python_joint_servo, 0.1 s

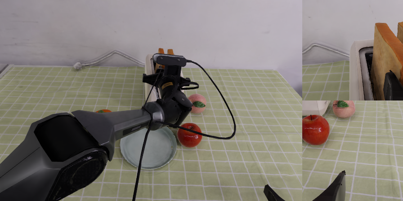R joints 2 -1 1 9 25 -11, 171 -279 131, 92 11 -37, 11 -99 0, 100. L joints -46 133 -104 -78 -51 69, 534 -22 190, 99 7 -16, 5 -99 -14, 13. Camera 10 31 532, 74 -2 -68, -1 -100 2
right.servo_j([0.039, -0.012, 0.022, 0.156, 0.444, -0.199])
right.gripper.move(0.100)
left.servo_j([-0.806, 2.326, -1.814, -1.362, -0.884, 1.208])
left.gripper.move(0.013)

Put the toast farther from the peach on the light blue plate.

left.servo_j([-0.798, 2.321, -1.820, -1.371, -0.864, 1.225])
left.gripper.move(0.008)
